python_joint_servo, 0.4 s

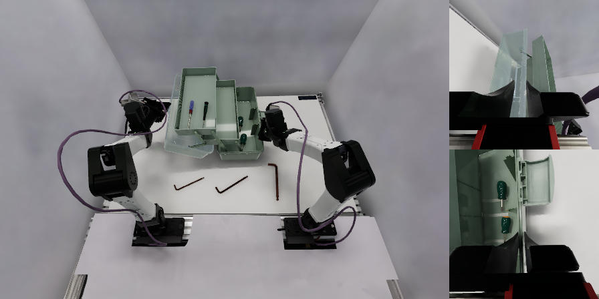R joints 23 98 58 -1 8 26, 412 -136 97, 74 16 -66, 0 -97 -24, 10. L joints 9 98 53 34 22 -57, 495 299 212, 96 -20 -17, 4 -52 85, 26. Camera -119 23 854, 51 2 -86, 0 -100 -2
right.servo_j([0.403, 1.716, 1.004, -0.015, 0.138, 0.450])
right.gripper.move(0.010)
left.servo_j([0.159, 1.708, 0.927, 0.602, 0.378, -0.987])
left.gripper.move(0.026)

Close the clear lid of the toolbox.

right.servo_j([0.402, 1.716, 1.007, -0.020, 0.126, 0.454])
right.gripper.move(0.000)
left.servo_j([0.003, 1.572, 1.095, 0.272, 0.185, -0.716])
left.gripper.move(0.012)
